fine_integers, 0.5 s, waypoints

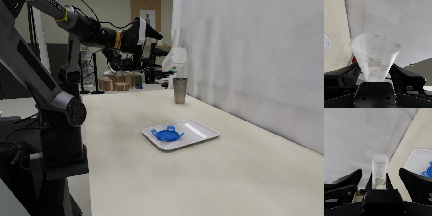R 299 -184 308, 97 8 -23, -19 -36 -91, 98. L 384 -98 258, 80 -60 5, 17 29 94, 69. Camera 48 -833 323, 36 88 -29, 93 -38 0
29900,-18421,30760,-16908,10844,-12647,9800,38412,-9802,25831,12426,9146,4658,6934

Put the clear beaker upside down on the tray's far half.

29846,-18486,30884,-16883,10826,-12657,9940,38129,-10845,26275,11832,9583,4132,6268
